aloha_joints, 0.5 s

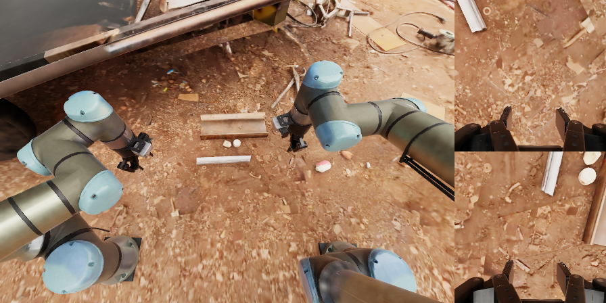R joints 99 -93 118 -115 -92 84, 404 -213 162, 1 -3 -100, 96 26 0, 56. L joints 53 -111 135 -115 -90 -108, 325 319 144, 0 0 -100, -94 33 0, 56. Camera 70 4 759, 44 1 -90, 2 -100 0
[0.917, -1.941, 2.354, -2.000, -1.570, -1.877, 0.63, 1.723, -1.631, 2.067, -2.012, -1.610, 1.469, 0.64]

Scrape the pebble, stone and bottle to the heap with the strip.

[0.916, -1.942, 2.357, -2.002, -1.571, -1.879, 0.64, 1.900, -1.386, 2.072, -2.262, -1.534, 1.840, 0.63]
